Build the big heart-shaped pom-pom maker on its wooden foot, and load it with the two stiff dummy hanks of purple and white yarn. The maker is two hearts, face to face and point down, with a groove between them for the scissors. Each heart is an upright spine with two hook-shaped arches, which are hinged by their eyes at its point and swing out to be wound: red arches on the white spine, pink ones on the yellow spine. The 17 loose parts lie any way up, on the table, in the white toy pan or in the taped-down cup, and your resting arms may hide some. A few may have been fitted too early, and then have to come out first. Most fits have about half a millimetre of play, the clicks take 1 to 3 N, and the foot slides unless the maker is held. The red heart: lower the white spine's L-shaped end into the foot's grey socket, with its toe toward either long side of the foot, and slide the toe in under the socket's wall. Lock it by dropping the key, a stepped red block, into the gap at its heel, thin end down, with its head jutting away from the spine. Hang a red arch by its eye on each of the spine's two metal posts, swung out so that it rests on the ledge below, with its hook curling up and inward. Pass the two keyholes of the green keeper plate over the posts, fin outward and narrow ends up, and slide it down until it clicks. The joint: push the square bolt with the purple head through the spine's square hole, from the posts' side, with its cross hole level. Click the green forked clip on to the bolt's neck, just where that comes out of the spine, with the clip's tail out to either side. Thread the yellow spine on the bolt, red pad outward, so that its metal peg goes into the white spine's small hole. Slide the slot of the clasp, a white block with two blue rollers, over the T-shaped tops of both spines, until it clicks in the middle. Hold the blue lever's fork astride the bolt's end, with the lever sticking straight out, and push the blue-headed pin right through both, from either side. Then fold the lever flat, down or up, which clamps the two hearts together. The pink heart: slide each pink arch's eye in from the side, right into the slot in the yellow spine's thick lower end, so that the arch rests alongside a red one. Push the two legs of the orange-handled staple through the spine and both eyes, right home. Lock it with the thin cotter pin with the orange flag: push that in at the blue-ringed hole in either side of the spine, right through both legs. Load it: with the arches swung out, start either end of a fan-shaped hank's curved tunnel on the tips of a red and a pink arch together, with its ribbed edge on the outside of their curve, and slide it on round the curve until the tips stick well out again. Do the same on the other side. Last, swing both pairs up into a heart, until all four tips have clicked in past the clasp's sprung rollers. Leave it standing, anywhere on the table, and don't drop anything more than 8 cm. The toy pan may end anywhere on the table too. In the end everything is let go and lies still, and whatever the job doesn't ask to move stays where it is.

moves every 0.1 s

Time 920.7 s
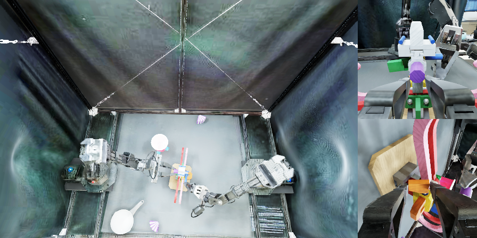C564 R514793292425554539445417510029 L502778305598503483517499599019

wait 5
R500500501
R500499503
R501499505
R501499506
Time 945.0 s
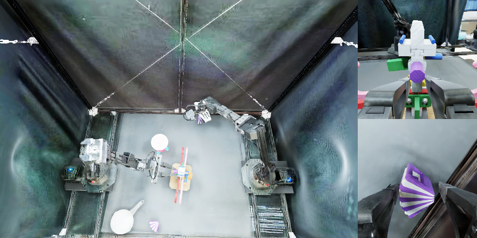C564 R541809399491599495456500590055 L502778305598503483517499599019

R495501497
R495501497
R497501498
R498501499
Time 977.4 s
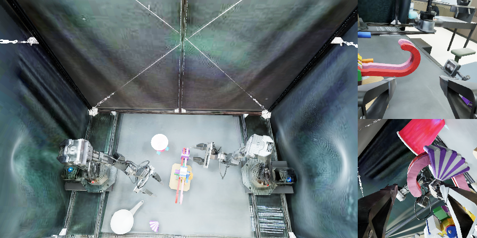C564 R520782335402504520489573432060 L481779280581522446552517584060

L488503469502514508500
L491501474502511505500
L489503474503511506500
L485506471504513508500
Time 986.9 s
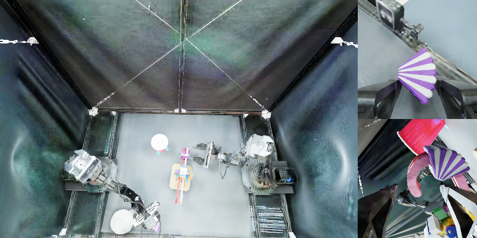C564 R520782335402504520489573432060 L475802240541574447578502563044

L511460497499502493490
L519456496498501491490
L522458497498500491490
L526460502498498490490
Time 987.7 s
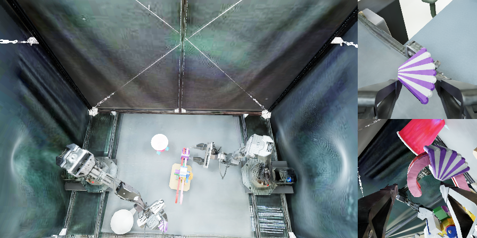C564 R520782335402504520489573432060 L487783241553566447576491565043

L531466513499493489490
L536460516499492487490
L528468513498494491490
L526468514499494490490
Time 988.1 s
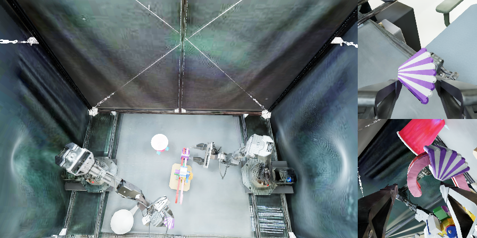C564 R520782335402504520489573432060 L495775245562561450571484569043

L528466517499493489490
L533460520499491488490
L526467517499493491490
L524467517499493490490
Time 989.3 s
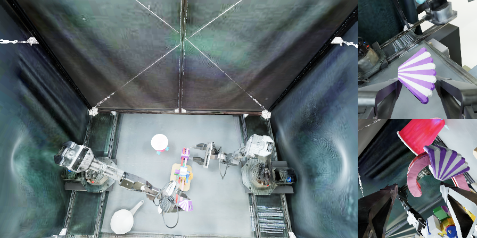C564 R520782335402504520489573432060 L516755263584543468548465581043

L518464528501490491490
L521459534502488490490
L516467526501491493490
L514467528499490494490
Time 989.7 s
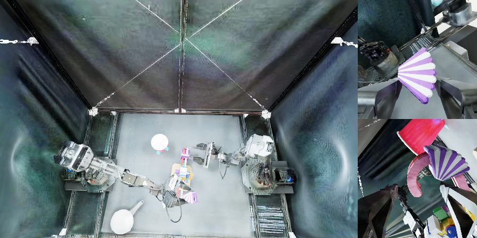C564 R520782335402504520489573432060 L521748272590537478538457582043

L514464532499489494490
L515461537500487492490
L511469529498490494490
R505491498 L509469530500491494490
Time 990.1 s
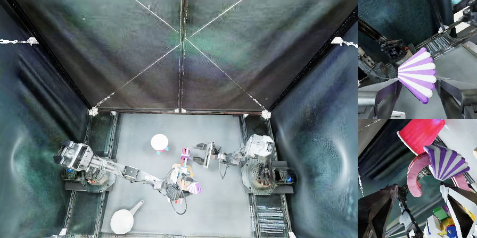C564 R520782335402504520489573432060 L525741281593534489527454585043

R510480497501500500500 L509467533502490493490
R514473496502500501500 L510463540502488492490
R511481498 L508470531502491494490
R508480501505501500500 L505470532502491494490
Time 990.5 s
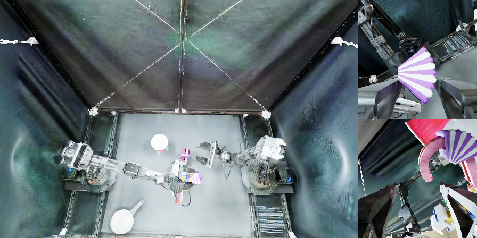C564 R524774334402503520488574434060 L528736291595530500516450585043

R506475502509502500500 L504469536502489494490
R506469502512502500500 L504467543503488494490
R504479501508501500500 L503471533502491495490
R503483502508501499500 L501473533502490496490
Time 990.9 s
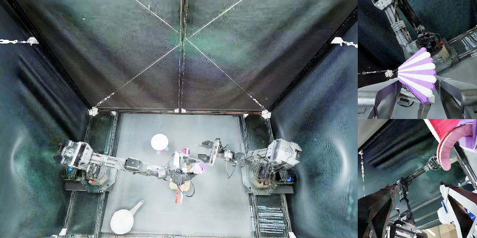C564 R525765334402500522487581443060 L529731302595528512505446584043

R503483503511502499500 L499471537503489496490
R503479505513503500500 L498470543503487496490
R502485504509502500500 L499474534502490496490
R501487504509502500500 L496476535502490497490
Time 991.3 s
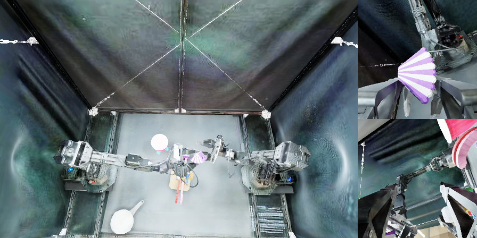C564 R526759335403497524486588455060 L529727313593527524495442582043

R500485504511502500500 L494476537502490498490
R501481505513503500500 L493476544503488499490
R500486505509502500500 L494477535502490498490
R499486505509502500500 L492479534502490499490
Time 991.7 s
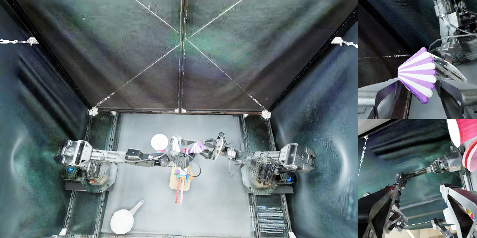C564 R528755336403495525486593466060 L527725325589528535488439578043

R498483505512503500500 L489480537502489500490
R498480506513503501500 L487482545502487501490
R497484505509502501500 L490483534501490500490
R497484505509503501500 L487485533501491501490
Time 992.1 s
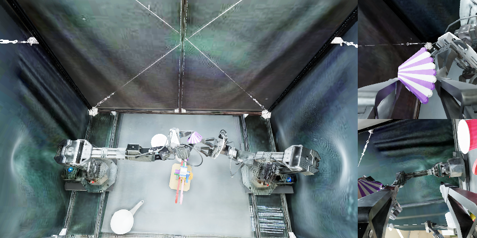C564 R528750337404492527485596478060 L524723335584531546482436575043

R497482505512503500500 L485489534501490503490
R497480505513503500500 L482490541501488503490
R497486503509502501500 L486488532501491501490
R497485504510503501500 L486498527501493502490
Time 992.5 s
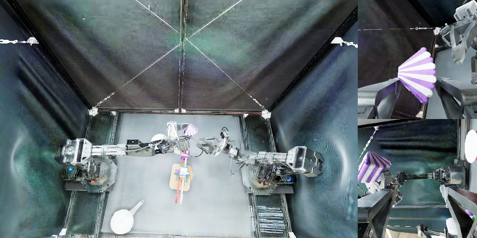C564 R528746338405489530486599492060 L519725346576536555479434572043

R497483504512503500500 L485508524500494503490
R496479504513503500500 L482515528500493504490
R496477504516504500500 L486508520500495503490
R497475506519505500500 L492499512501497500490
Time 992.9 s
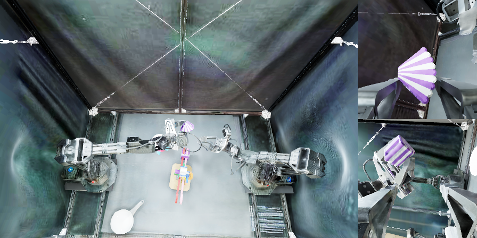C564 R529739340407484532487598512060 L515731353570540559479432571043

R496474506520506500500 L496494505
R496475506520506500500 L496491504
R495475506519506500500 L497491502
R494476505520506499500 L497491502
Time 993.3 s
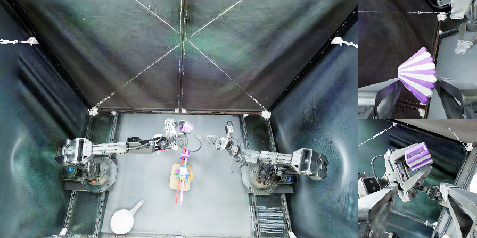C564 R529732342409477535491593537060 L515731353570540559480432570043

R493478507519507499500 L497491503
R493479507519508499500 L497491503
R491484507519508499500 L498490503
R488489508519508499500 L498490502
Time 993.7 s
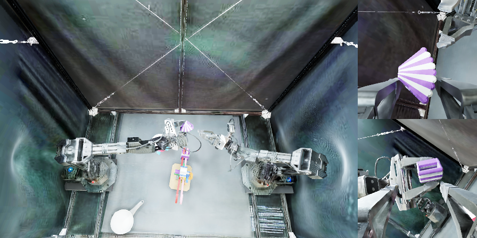C564 R528727345413471539499580559060 L515731353570540559480432570043

R486497507513505500500 L498490503
R486502505507503500500 L498490503
R487503503504501500500 L497490503
R488504502503501500500 L498491502
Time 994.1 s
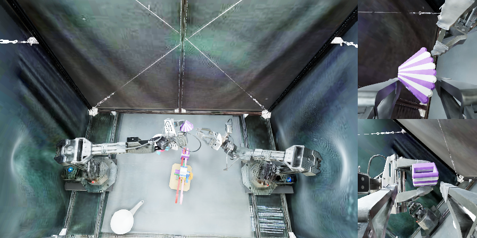C564 R525728347414468540503574567060 L514730353570540559479432570043

R489502502503501501500 L499494502
R489502502503500501500 L499495503
R489503502503500500500 L499495502
R490502502503500500500 L499494503
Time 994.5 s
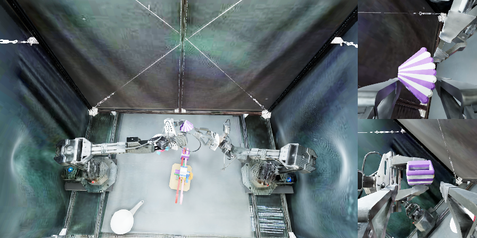C564 R523730348414467540504572569060 L514730353570539560479432570043

R492501501 L499495502
R494498500 L499496502
R495498501 L499496502
R495496500 L500495501
R495498500 L499496501
R496497500 L499497502
R496497500 L500497501
R496497501 L499497502
R496497500 L500497501
R496499500 L500497501
R495498500 L499497502
R496498500 L500496502
R496497501 L500497501
R496497500 L499497502
R496498500 L500497501
R496497500 L500496502
R496497500 L500497501
R496497501 L499497502
R495495503502502502500 L499497502
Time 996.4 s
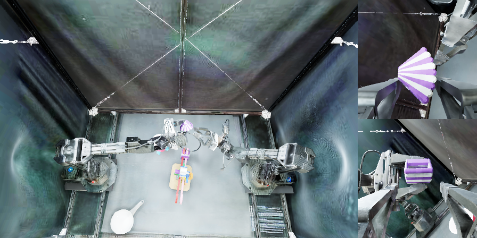C564 R522731348415466540505571570060 L514730354570539560478432570043

R494493504503503504500 L500497501
R494493503502502503500 L499497502
R495495500 L500496502
R488494503 L500497501
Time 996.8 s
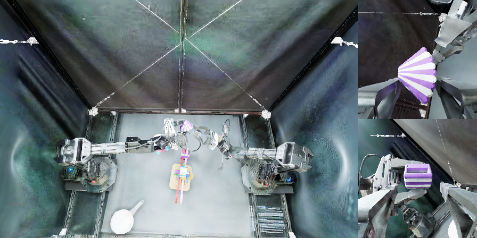C564 R522729350417464542505570571060 L514730354570539560478432570043

R481492505 L499497502
R477490508 L500496501
R477490507 L500497501
R483493505 L499497502
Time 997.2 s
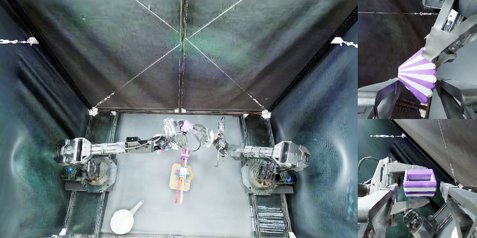C564 R516727352417464542505570571060 L514730354570539560478432570043

R486494504 L500497501
R487493504 L500496501
R487493505 L500497501
R487494504 L499497502
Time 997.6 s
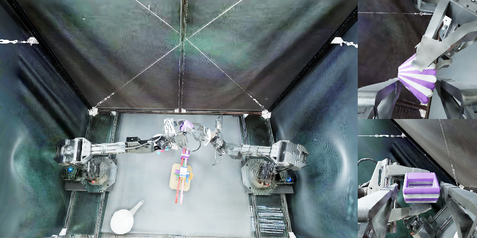C564 R513726353417464542505570571060 L514730354570539560478432570043

R489495504 L499497502
R489494504 L500497502
R489494504 L500496501
R491495504 L500496501
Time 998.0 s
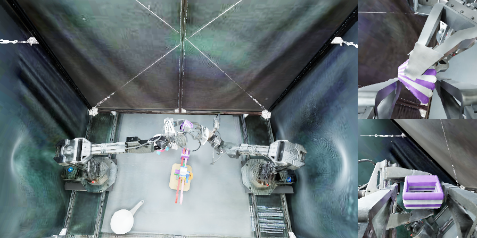C564 R510725354416464541505570571060 L514730354570539560478432570043

R494496503 L500497501
R496496502 L500497501
R497495502 L500498501
R497496502 L500497501
R497496502 L500497501
R497496502 L500497500
R497496502 L500497501
R497496502 L500497500
R497496502 L500497501
R497496502 L500496501
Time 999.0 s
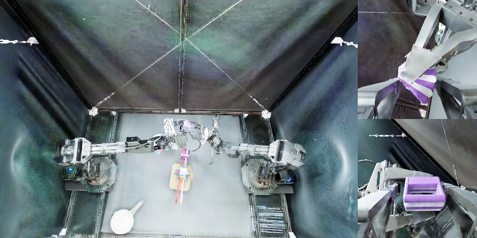C564 R510724354416464541504570571060 L514730354570539560478432570043

R498497502 L500497501
R498498501 L500497501
L500497501
L500497501
L500497501
L500497501
L500497501
L500497501
L500497501
L500497501
L500497500
